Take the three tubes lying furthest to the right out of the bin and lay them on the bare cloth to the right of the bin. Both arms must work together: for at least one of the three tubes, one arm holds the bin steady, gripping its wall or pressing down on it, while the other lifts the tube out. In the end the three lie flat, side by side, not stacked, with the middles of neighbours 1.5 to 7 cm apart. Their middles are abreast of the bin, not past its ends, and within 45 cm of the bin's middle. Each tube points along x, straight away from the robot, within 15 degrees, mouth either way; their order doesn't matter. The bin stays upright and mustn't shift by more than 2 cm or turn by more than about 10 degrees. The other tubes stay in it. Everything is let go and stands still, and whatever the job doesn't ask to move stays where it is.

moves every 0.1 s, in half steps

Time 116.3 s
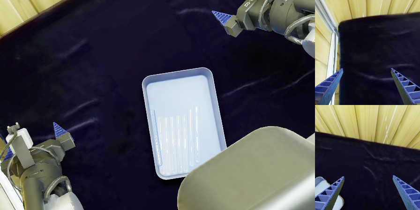C577 R538724366442560555568498574104e624694285 L423757294467560573591499542104e479719187

L508500508e499500502
L529498525502504496500e492500508
L559496551504510491500e484502517
L587498566503512488500e479502526
L612498575502514486500e475502533
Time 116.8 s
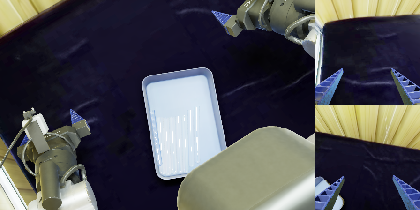C577 R538724366442560555568498574104e624694285 L436756304475560576592492537104e476720191

L631498576502518486500e471500538
L638500568498518488500e469498539
L645506553496518490500e467496543
L642508539497518492500e468494541
L630514521495516496500e469492539
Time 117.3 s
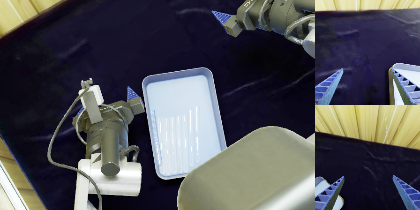C577 R538724366442560555568498574104e624694285 L471757318492563577595482525104e468719201

L616520507494514500500e471492538
L598522498495512502500e473490534
L578524489497510503500e475490529
L557522487497508503500e479492524
L540520486496504505500e486494518
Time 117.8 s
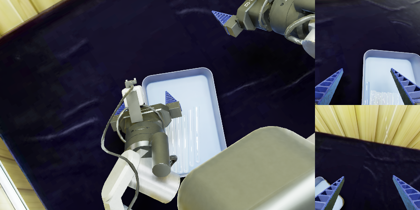C577 R538724366442560555568498574104e624694285 L492762317497566575597483518104e462717208

L523512492e493496512
L509506495e496498505
L498502499
hold
hold
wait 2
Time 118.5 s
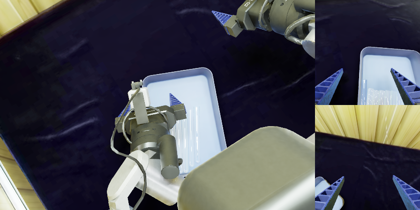C577 R538724366442560555568498574104e623695285 L494763316497566575597485518104e461716209

R498514473492508499460 L491522507500504500460
R494526446484516496460 L482546516500504500460
R490530435483514495460 L473554519499504502460
R489528437484514496460 L485528511500502500460
R490528435483516495466 L491506505500500500462
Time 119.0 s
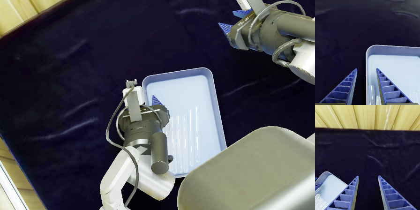C577 R538731353452570553578505563037e620699282 L490772319499567575598485515036e459715211

R487526436484514496482 L501498503500500500478
R488526439484514496495 L499498502502500501492
R489530433482516497500
R489526437484516498500 Le489494506
R489526437484516496500 L500500500500500500480e488494508
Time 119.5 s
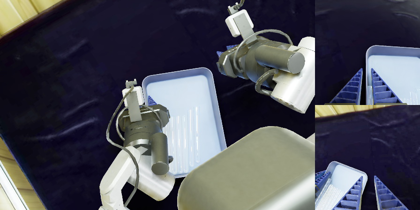C577 R536738337463579549587511548026e613705280 L490771319499566575598484516014e458715211

R487528436483516495500 L499498502500502500480
R487528438482514497500e476512505 L500500500500500500492
R488528439484514496500e482508508
R491532438483516493500
R487530436482514497500
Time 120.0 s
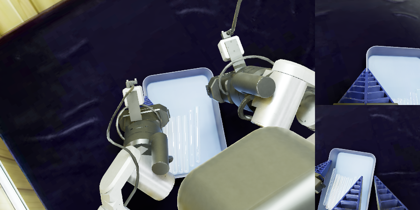C577 R534746322473587541593513534026e606710279 L490771319499566575598484515002e458715211

R488532441484516498500
R490536440483518495500e476510501
R488536439481516494500e485500520
R485538446483514493500
R484542446483514495500
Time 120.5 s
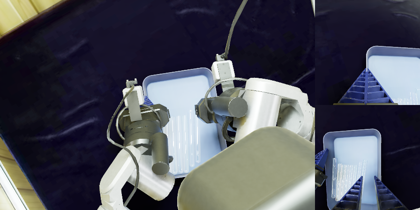C577 R531755306483594529598514514026e600712281 L490771319499566575598484515002e458715211

R486540451484512496500
R491524468491508496500e491498516 Le491496505
R491522481493506497500e490494524 Le491494507
R487526484491506496500
R488526482491506496500
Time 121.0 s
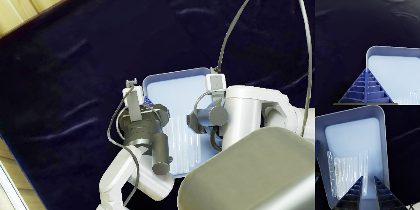C577 R528763299487597521599512505026e597712284 L490771319499566575598484515002e457714212

R491520485492506499500
R492516488494506500500e497492523
R493514491496504498500e499488530
R495510496499500497500
R495510491496502498500
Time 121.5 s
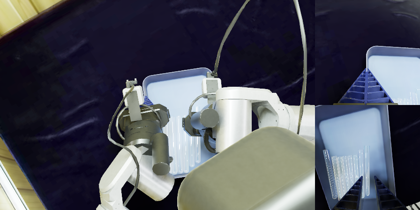C577 R526766297489598518599511500026e595711286 L490771319499566575598484515002e457714212

R495510491496504500500
R495510491e499488528
R497508492496502498500e501482535
R498504499
hold
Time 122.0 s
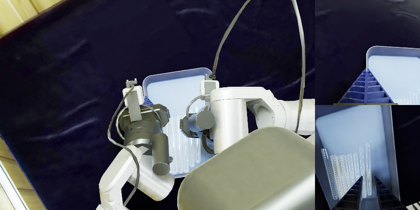C577 R525768295490598516599510498026e594710290 L490771319499566575598484515002e457714212

hold
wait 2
R502518496
R502530494
R507532494
R506524496e511490511
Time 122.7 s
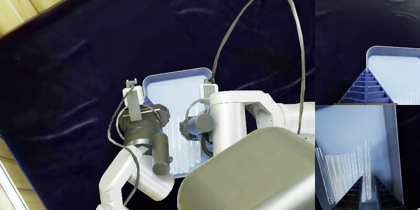C577 R525773294490598516599511498026e595710289 L490771319499566575598484515002e457714212

R505520498e508488518
R502516501
R501510498
R502508501
R504510502
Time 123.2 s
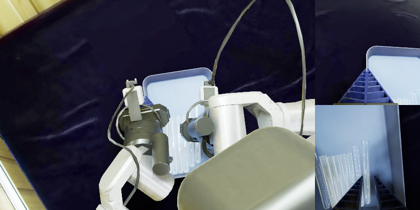C577 R525776294490598515599510498026e596709291 L490771319499566575598484515002e457714212

R506508500e507490514
R506508500e506488516
R506510502
R504508500
R505504498
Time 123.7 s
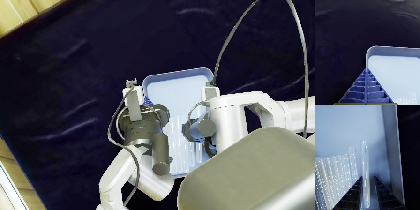C577 R527778294490598516599510498026e598707293 L490771319499566575598484515002e457714212

hold
hold
hold
R502502501500498500481
R500502500500498500481
R500500500500500500490
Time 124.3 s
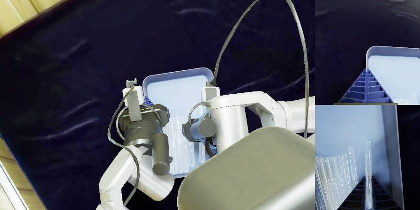C577 R527778294490598516599510499014e598707293 L490771319499566575598485515002e457714212

R501500498500500500493
R501500498500500500494
R500500500500500500494
R501476503
R502452505
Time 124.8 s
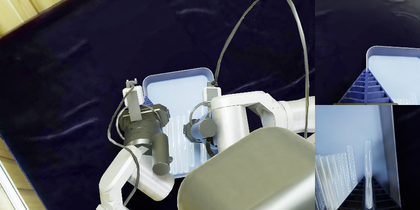C577 R528777294491598515600509498014e598707293 L490771319499566575598485515002e457714212

R506428516
R518418518
R511448515e510472532
R499482508e503482523
R497496503
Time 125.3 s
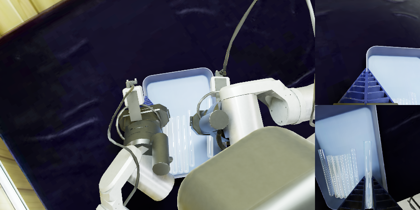C577 R531764296491598516599510498014e600702299 L490771319499566575598485515002e457714212

R496496500
R496496500
hold
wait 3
R523496518500492500490
R547492537501482498490
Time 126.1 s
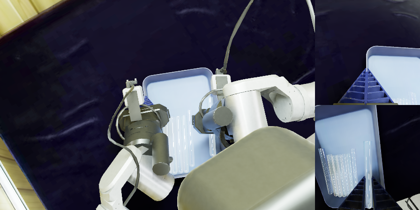C577 R533763298489598515599510504014e603699301 L490771319499566575598485515002e457714212

R558490548502482496490
R533492529501490498490e536452523
R535496530503490499490e537448520
R547498539501480498490
R559500546502480496490
